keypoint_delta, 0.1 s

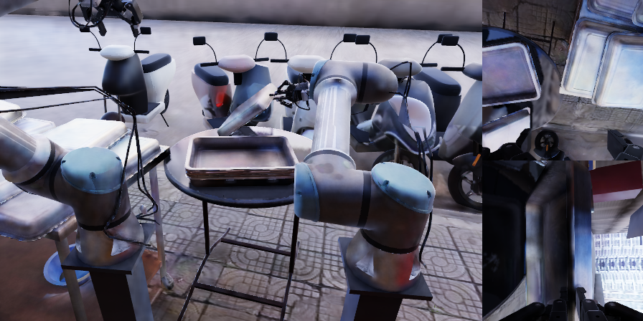R 143 485 1485, -94 25 23, -23 -97 10, 13. L -333 147 990, 4 88 48, -99 -2 11, 88. Camera 661, 0 48 88, 100 0 0

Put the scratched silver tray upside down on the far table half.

R516522495496487501502512499
